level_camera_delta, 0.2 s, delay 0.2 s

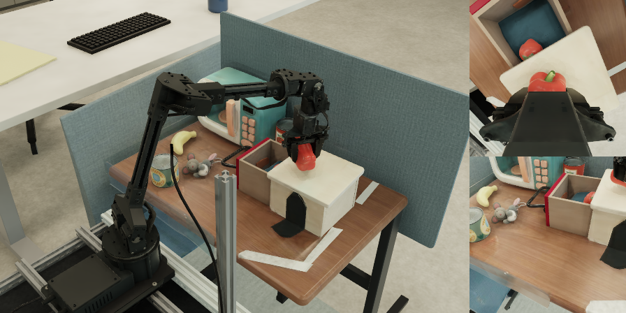R 141 593 854, -1 100 -1, 94 1 33, 43. Camera 734, 0 58 82, 100 0 0

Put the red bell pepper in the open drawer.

R472502534497464497493
